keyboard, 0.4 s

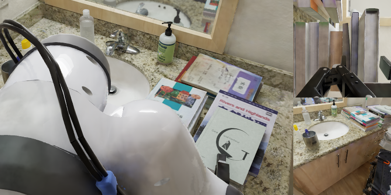R 233 659 471, 21 0 98, 0 -100 0, 60. Camera 813, 6 68 73, 100 -8 0

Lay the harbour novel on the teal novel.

-
